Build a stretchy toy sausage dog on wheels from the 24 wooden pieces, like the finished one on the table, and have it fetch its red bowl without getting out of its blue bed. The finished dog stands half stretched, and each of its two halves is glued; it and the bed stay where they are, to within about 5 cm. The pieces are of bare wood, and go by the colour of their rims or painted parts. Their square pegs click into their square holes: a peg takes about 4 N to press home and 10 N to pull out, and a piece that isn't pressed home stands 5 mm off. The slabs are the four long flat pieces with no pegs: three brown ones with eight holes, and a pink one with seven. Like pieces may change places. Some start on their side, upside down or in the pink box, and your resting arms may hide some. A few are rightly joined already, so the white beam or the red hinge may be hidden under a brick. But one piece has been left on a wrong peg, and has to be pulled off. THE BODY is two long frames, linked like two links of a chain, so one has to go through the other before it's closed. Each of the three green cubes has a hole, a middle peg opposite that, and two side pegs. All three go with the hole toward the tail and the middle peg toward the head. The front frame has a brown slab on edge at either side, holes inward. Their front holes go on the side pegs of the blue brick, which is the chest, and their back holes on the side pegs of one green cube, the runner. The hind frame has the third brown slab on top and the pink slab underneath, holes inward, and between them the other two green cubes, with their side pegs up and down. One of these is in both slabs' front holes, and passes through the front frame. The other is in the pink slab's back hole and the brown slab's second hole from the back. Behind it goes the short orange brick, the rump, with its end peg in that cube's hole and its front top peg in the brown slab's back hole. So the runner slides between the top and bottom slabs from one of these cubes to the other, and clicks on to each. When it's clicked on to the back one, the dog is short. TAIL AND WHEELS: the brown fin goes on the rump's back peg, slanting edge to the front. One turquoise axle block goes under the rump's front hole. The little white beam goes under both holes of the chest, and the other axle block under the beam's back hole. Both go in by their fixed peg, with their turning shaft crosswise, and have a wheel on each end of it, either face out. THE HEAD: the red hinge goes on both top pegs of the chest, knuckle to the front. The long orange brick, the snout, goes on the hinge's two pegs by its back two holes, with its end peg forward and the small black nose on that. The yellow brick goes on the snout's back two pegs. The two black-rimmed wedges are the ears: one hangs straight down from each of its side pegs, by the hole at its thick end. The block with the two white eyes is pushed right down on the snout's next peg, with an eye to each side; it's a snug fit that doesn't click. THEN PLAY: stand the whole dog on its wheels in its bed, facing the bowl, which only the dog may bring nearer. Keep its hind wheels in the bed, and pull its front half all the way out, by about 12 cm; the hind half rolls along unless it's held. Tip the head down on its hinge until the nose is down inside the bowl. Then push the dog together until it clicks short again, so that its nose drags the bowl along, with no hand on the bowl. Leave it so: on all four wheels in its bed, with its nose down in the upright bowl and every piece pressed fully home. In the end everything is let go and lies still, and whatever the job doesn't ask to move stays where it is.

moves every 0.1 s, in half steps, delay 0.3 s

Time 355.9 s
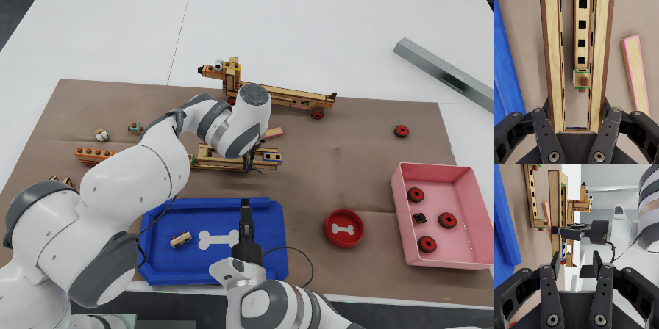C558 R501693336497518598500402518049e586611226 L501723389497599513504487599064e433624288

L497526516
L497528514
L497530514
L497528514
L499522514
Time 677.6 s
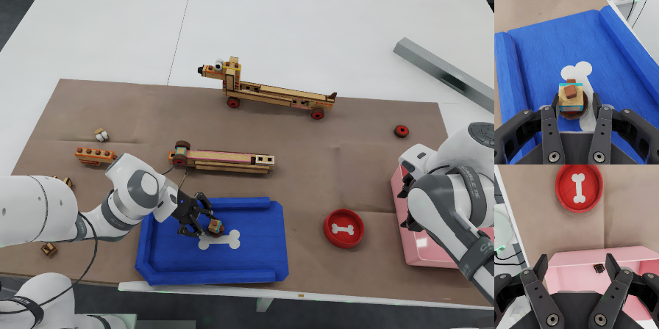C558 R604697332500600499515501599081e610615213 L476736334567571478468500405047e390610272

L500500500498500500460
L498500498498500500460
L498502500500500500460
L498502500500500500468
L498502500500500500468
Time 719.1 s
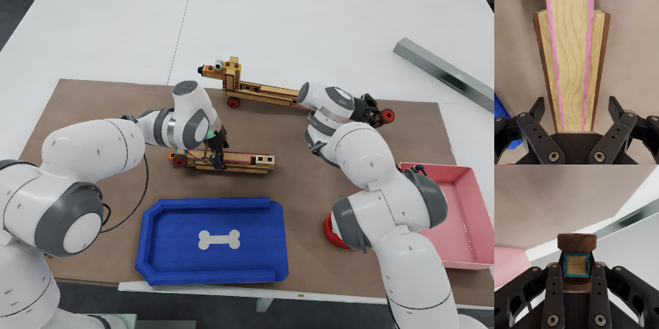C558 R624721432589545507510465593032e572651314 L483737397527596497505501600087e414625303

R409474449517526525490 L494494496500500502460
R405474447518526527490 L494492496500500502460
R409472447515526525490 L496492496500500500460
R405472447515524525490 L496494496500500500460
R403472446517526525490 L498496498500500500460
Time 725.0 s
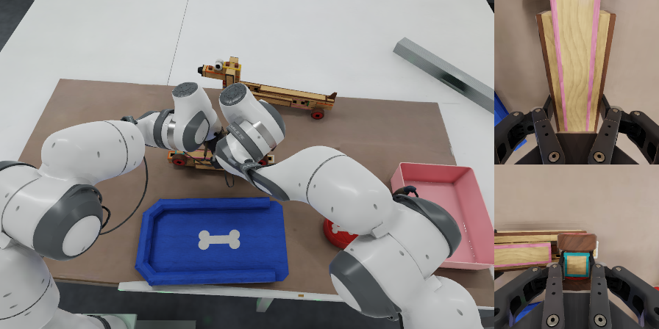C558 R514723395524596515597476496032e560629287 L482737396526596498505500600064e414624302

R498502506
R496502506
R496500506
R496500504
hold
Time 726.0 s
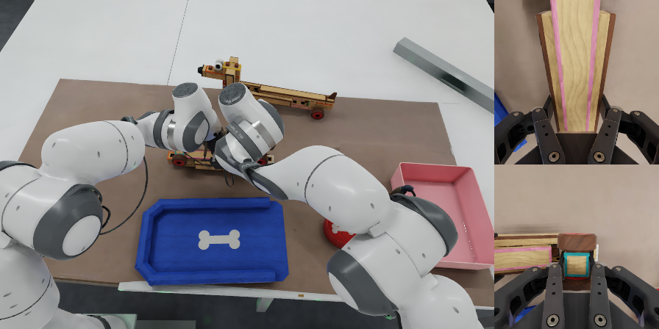C558 R514724396524596516597476496032e560630288 L482738396526597498505501600063e414624302

hold
R500502498 L500504502
R502504498 L500506502
R500508498 L500506502
R500510498 L500506502
R500512498 L500506502
R500512498 L502506502
R500510498 L502504502
R500510498 L502504502
R498510498 L502504502
R498510500 L502504502
R498510500 L502504502
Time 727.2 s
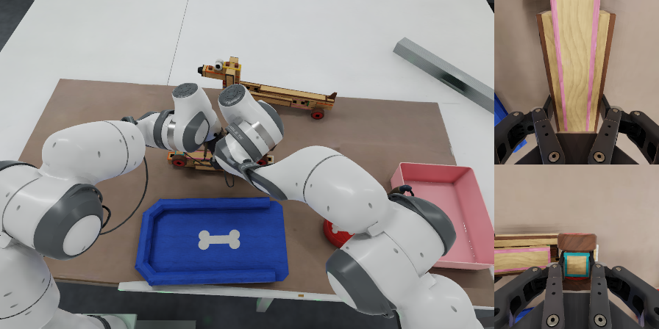C558 R514725396525596515597475496032e559631288 L482738396526597498505501600063e414624302

R498510500 L502504502
R498510500 L502504502
R498508498 L502504502
R498508498 L500504502
R500508498
R500508498
R500506496
R500506496
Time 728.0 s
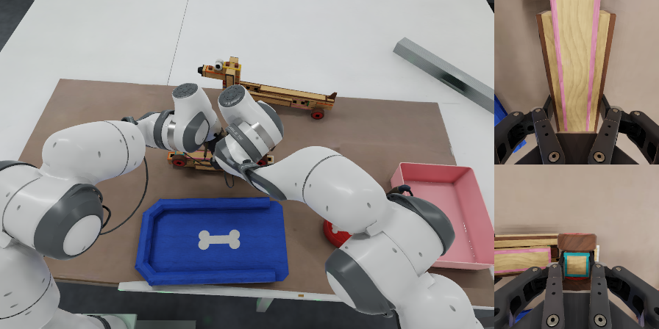C558 R514726396525596515597475496032e559631288 L482738396526597498505501600063e414624302

R500504496
R498506496
R494506496
R490506497
R486506497
R484506499
R480506499
R482506503
R482506505
R482506509
R483506511
R485506513
R487506513
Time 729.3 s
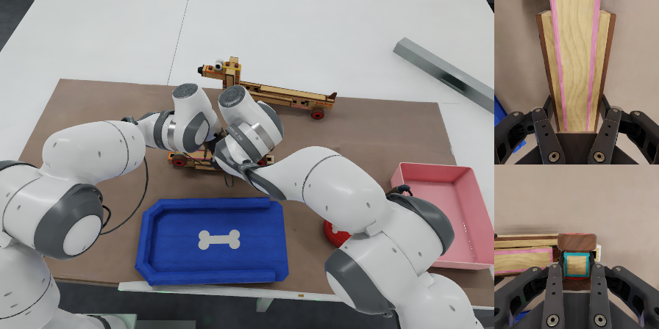C558 R513726396524596516597476496032e559631288 L482738396526597498505500600063e414624302

R487506513
R487506513
R487506513
R487506513
R487506513
R487506513
R487506513
R487506513
R487506515
R487506517
R487506517
R487506515
R487506515
R487506515
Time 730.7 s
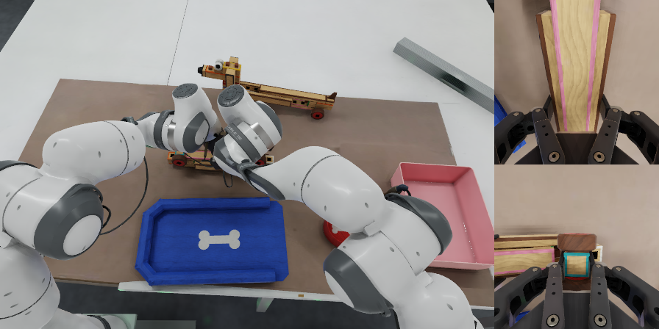C558 R513726396524596515597476496032e559632288 L482738396526597498505500600063e414624302

R487506515
R489506515
R487506515
R487506515
R493506510502500504490
R496506504504500508490
R496506504504500508490
R498506502507500514490
R500506500509500518490
R502508498509500522490
R506508496509500523490
R508506492507500522490
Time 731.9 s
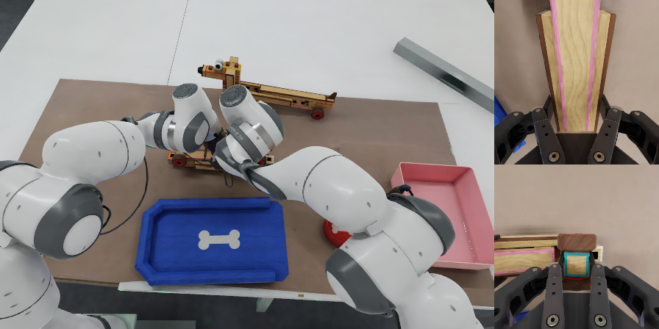C558 R513726397521596516598479496032e560631288 L482738396526597499505500600063e414624302

R508506492507500520490
R507506490507500518490
R507508490505498516490
R507508490505498516490
R507508490505498516490
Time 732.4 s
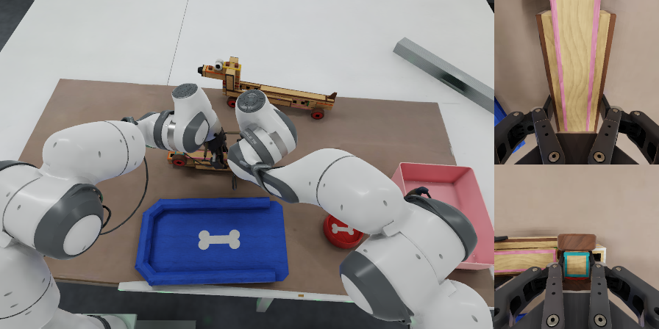C558 R513727397509597522599492494032e564626285 L482738396526596499505500600064e414624302

R507510490503498514490
R507510490503498512490
R505510490500498508490
R505510490
R505510490
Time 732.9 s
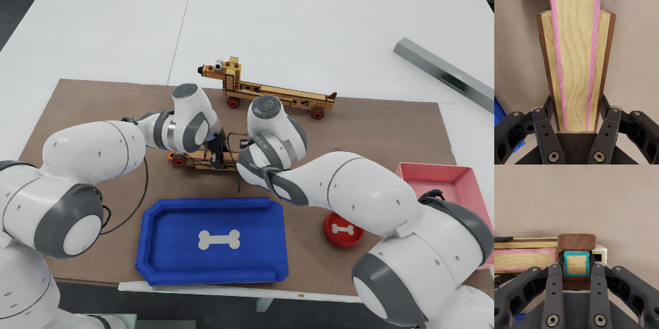C558 R513727397501597526600501493032e567623283 L482738396526596499505500600064e414624302

R505510490
R505510490
R505510490
R505510490
R505510490
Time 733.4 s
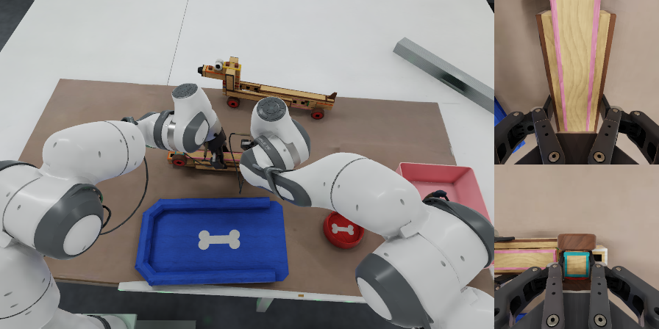C558 R513727397498596527600504493032e569622283 L482738396526596499505500600064e414624302

R505514488
R507520486498496498490
R507526484498496496490
R509532481496496496490
R509536479496496494490
R511542477496496492490
R513546475496496492490
R512552473495496490490
R512556471495496490490
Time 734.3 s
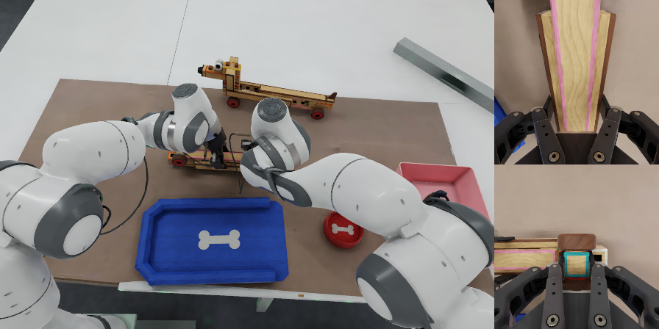C558 R513727397497596528600505493032e569622282 L482738396526596499505500600064e414624302

R512554471497494488490
R512554471501492486490
R512552471503494486490
R512550471505496486490
R514542473505498486490
R514542471505498488490
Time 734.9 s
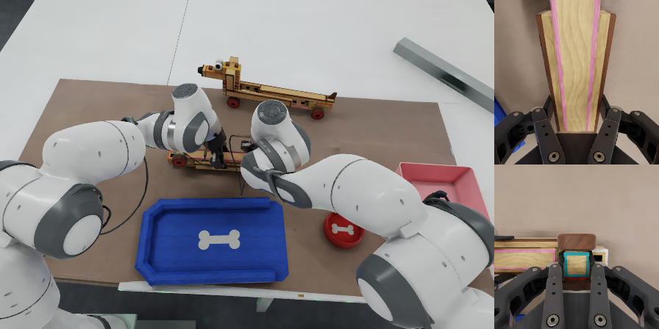C558 R513728397497596529600504495032e569622282 L482738396526596499505500600064e414624302

R514542471505498488490
R512542471505498488490
R514542471497498488490
R514542471491498488490
R514542471489498491490
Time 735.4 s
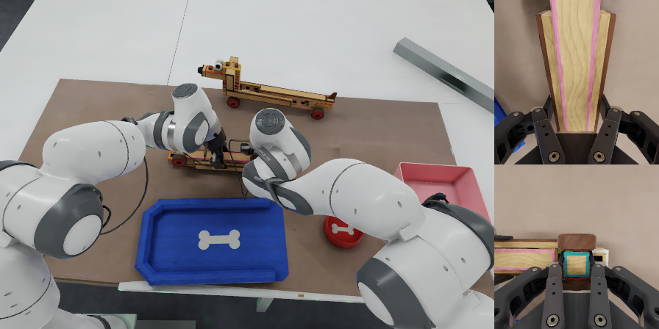C558 R513729397498594534600503496032e568622281 L482738396526596499505500600064e414624302

R514542471489498491490
R514542471489498491490
R514542471489498491490
R514542471489498491490
R514542471489498491490
R514542471489498491490
R514542471489498491490
R507522484494498494490
R500500496500500500490
R500500496500500500516
R500500496500500500516
R500500496500500500516
R500500496500500500511
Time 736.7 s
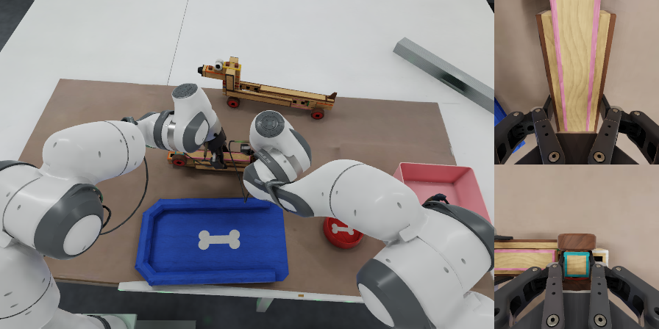C558 R513729397499593536600503496032e568621281 L482738396526596499505500600064e414624302

R498496498
R498494498
R498494500
R498494500
R500494500
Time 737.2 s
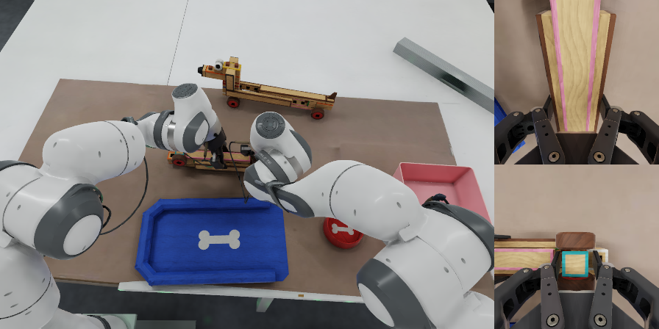C558 R513730396498593536600503496047e568621281 L482738396526596499505500600064e414624302

R500494500
R500492502
R501466490
R503438480
R506422468499498512538
R510414457495498524538
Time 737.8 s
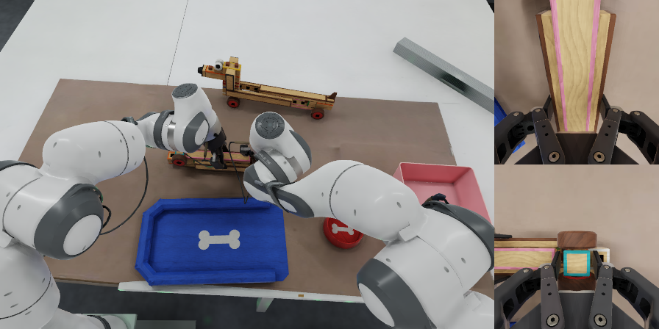C558 R513729396498593536600504496047e569621280 L482738396526596499505500600064e414624302

R517428445492498537537
R522446435491494547525
R526458430493494550513
R528466428493494552500
R528470424495494552500 L502472498
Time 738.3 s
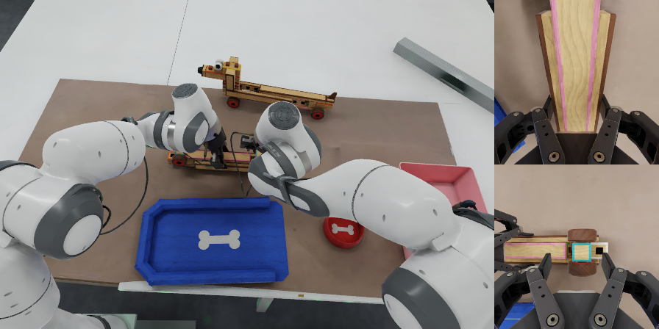C558 R512716393487593536599516495078e576616275 L482738396526596499505500600064e414624302

R526470424495494552500 L500444498
R526472422497494552500 L504428494486492501490
R526472422497496550500 L503412488474484502490
R528470422497496552500 L507406480462476500490
R527470420495494552500 L513408479458470498490
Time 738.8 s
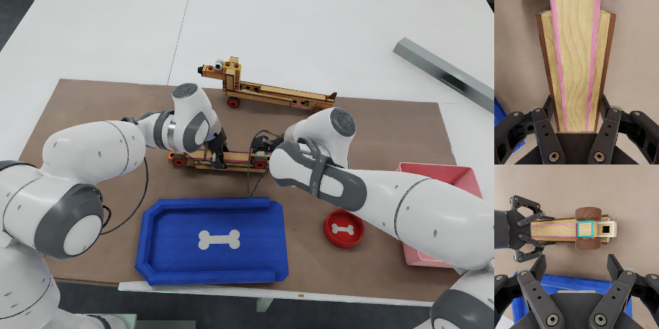C558 R515709385458585531589546495085e587611267 L482738396526596499505500600064e414624302

R527466420495494554500 L519418475456466497490
R526464422497494556500 L522430473454466495490
R522462423497496556500 L524436471452466493490
R520460423497496558500 L524438469451466491490
R518460425497496558500 L522436469451466491490
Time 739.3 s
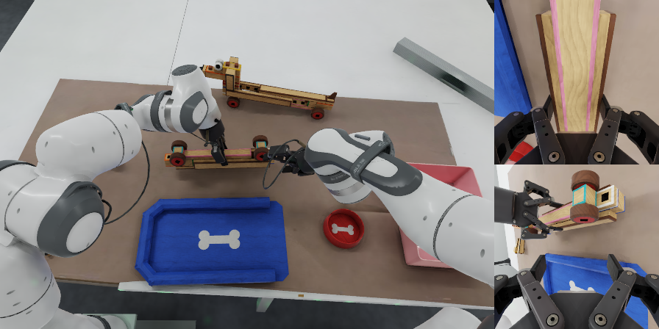C558 R520704373430566528567574494085e598608258 L483728392528594481492522597064e414625303

R516458429499496560500 L520432467451466489490
R512460437499498560500 L520430463451466487490
R509462445499500560500 L522428461451466485490
R476474467501502546500 L522428457453468485490
R443484489504504534500 L521428455453468483490
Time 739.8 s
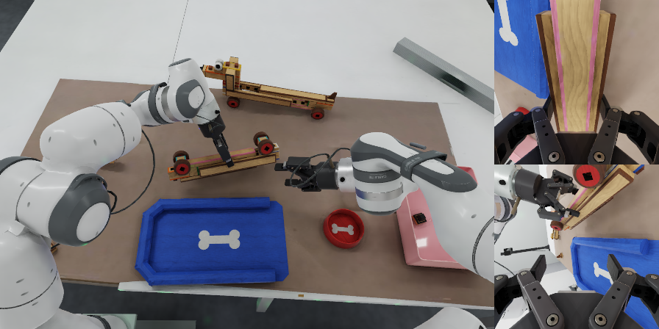C558 R523699361411540523539592491085e607608252 L487724386538584462476548584064e414628308

R444492501505504520500 L514436463463478488490
R454500507505502510500 L514438459463478486490
R475508509 L515434453461476482490
R487504517 L519430445457472478490
R491502519504504504500 L519428441454470475490
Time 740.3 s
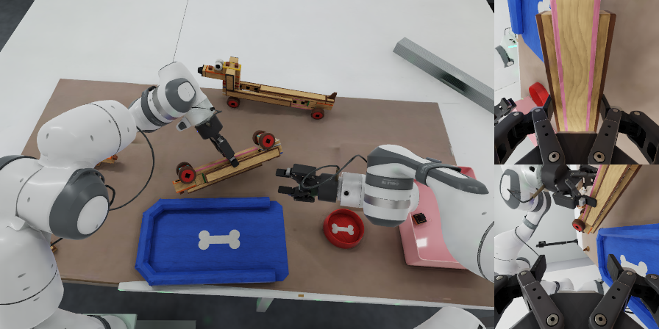C558 R519695354404518522517598490085e609608252 L491720381553570452468569565064e412630310

R491500519506504504500 L516424437454470475490
R491504515 L516420433456470472490
R493504512 L514414431458472470490
R496504508 L514410429458472470490
R498502506 L514408427460472468490
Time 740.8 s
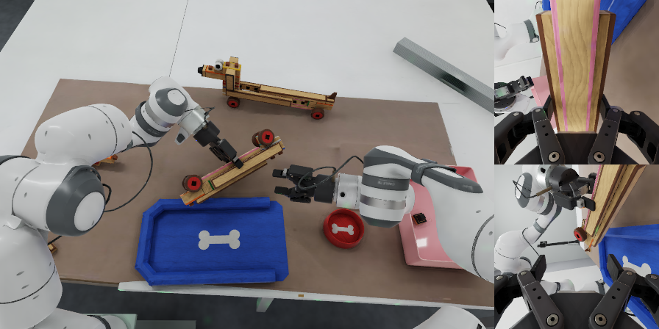C558 R517695355404517523515598491085e608608253 L495717376571550450470586542064e409629310

L514408429462472466490
L512410429466474462490
R502496498 L512410429468474460490
R502496496 L508414433474476459490
R502496496 L507416440478478463490
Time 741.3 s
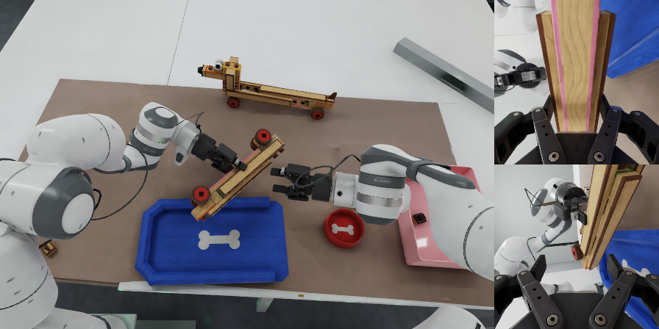C558 R516696356404517524515599492085e606608255 L499713370586527456479596518063e407627308

R502496496 L505418446482482467490
R502496496 L502420458489490475490
R502496496 L500420462493492476490
R502496496 L500420468493492476490
R502496496 L500420468493492474490
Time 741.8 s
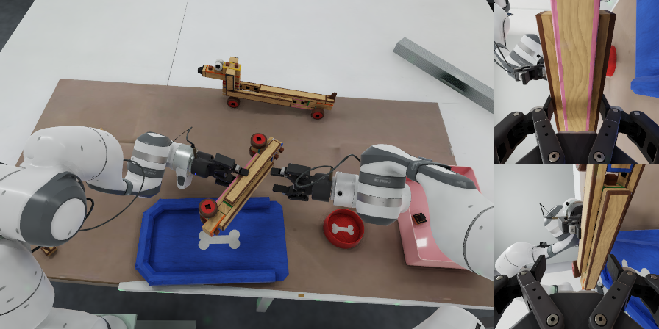C558 R516696356404517524515599492085e606608255 L503709363595503469497600498063e405624304

R502496496 L500422464493492474490
R502496496 L500422464493492474490
R502496496 L498424470497494478490
R502496496 L497426474499498484490
R502496496 L495428478501500486490
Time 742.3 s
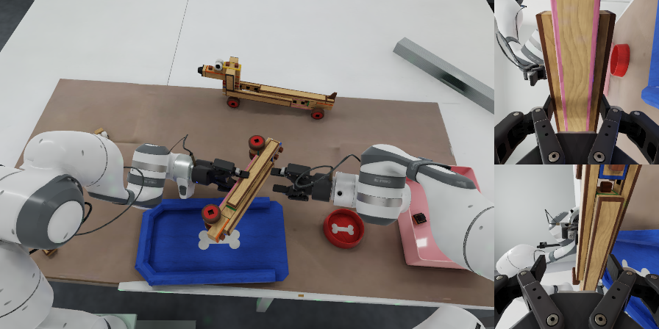C558 R516696356404517524515599492085e606608255 L504707359597492477507599492063e405623303

R502496496 L495426482501502488490
R502498496 L495426482501502488490
R502500496 L495428482501502488490
R502502496 L495438484501502490490
R502502496 L495456488
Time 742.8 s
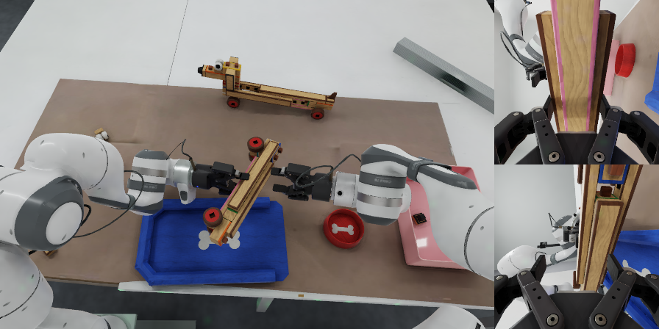C558 R516696356404516524515599492085e606608255 L504707358597488480510599490063e405623302

L498474494
L500490498
hold
L502504506
L502504506
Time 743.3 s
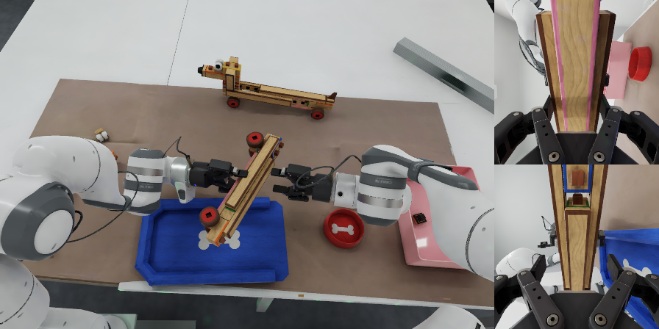C558 R516696356404516524514599492085e606608254 L504698355596483479516598492063e404620298

L502504506
L502504506
L502504506
L502504506
R478504505498500498500 L502504506
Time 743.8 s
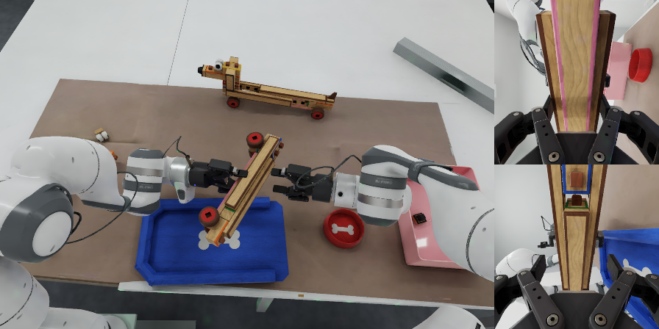C558 R516696356404516524514599492085e606608254 L503697355596483479515598491063e404619297

R460506508 L502504506
R449508511 L502504506
R451508513 L502502506
R453512519 L502500504
R455516525
R457520527
R458524528
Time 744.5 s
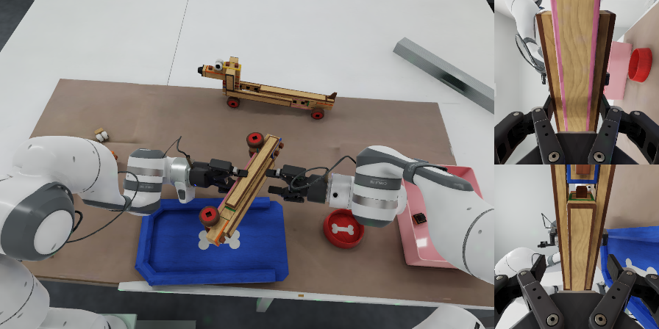C558 R512695354404516523514599492085e606608254 L504698356596483479515598491063e404620298

R462524528
R464526528
R464524528
R461524526
R463524526
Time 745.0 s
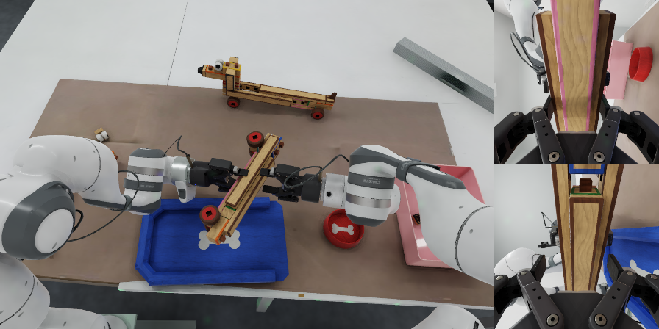C558 R509695355404516523514599491085e604608256 L504698356596483479516598491063e404620298

R467524524
R473524524
R477522523
R479522523
R479520521500502496493
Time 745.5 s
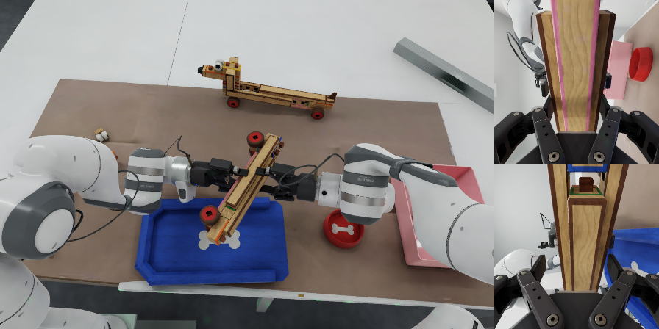C558 R506695356404516523514599491085e602608257 L504698356596483479516598491063e404620298

R481522519502500496493
R485522513500500496494
R490516509
R498508504
hold
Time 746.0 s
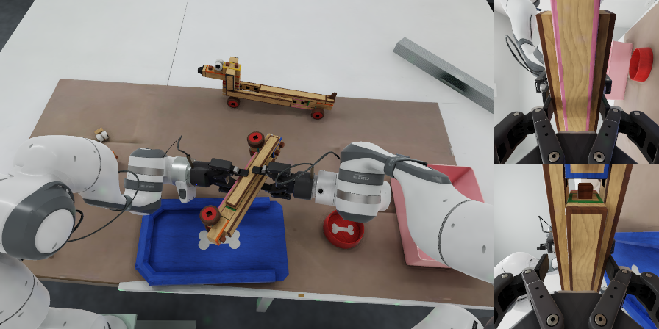C558 R504696358404516524514599491079e600608259 L504698356596483479516598491063e404620298

R506492496
R506490496
R506490496
R506490496
R506490496502500502460
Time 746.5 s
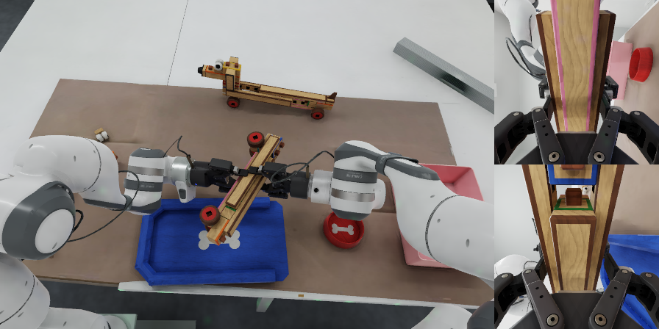C558 R502699359405518524517598490078e597608261 L504698356596483479516598491063e404620298

R506490496502500502460
R506490496500500502460
R504496492500500500460 L502498496
R504496492500500500460 L502498496
R504496492500500500460 L502498496
R504496492 L502498496
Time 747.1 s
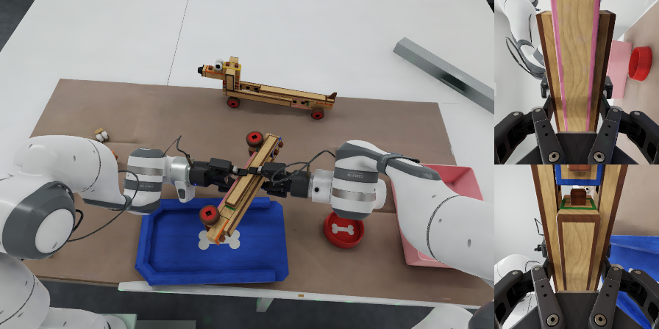C558 R503698360405518524516598491064e597608261 L503698356596483480516598491063e404620298

R504498494
R502498496
R500498496
hold
hold
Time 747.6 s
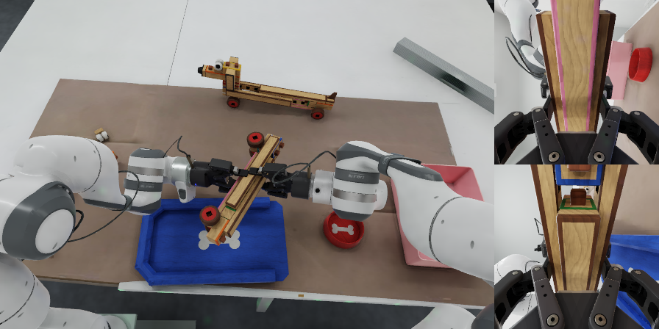C558 R503698359405518524516598491064e598608260 L504698356596483479516598491063e404620298

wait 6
L498502502500500500521
L498502502500500500521
L498502502500500500521
L498504502500498502516
R500494506 L502512502
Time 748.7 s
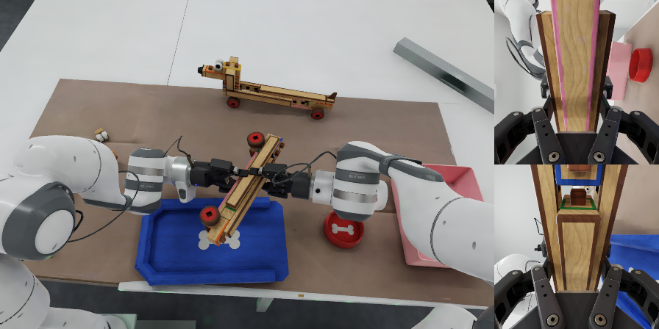C558 R503698359405518524516598491064e598608260 L504697355596483479516598491066e404620298

R500492508 L504512500
R500492508 L504512500
R500492508 L504512500
R500492508 L504510500
R500492508 L502506500
